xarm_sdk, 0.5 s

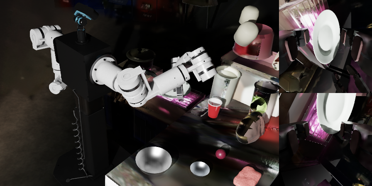R 675 -146 278, 60 40 -69, 45 54 71, 93. L 625 110 274, 81 -21 -55, 49 -28 82, 94. Base. Camera -823 -1369 1579, 55 61 -56, 74 -67 0
right.set_servo_cartesian([674.7, -146.0, 278.4, 134.3, 8.1, 132.0])
right.set_gripper_position(786)
left.set_servo_cartesian([625.5, 109.6, 274.5, 123.8, -7.1, 70.9])
left.set_gripper_position(785)
base.move(0.0, 0.0, 0.0)

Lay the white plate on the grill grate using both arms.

right.set_servo_cartesian([676.0, -147.6, 288.4, 133.9, 7.3, 131.3])
right.set_gripper_position(848)
left.set_servo_cartesian([626.8, 106.2, 290.0, 123.5, -7.1, 70.8])
left.set_gripper_position(835)
base.move(-0.2, 0.0, 0.0)
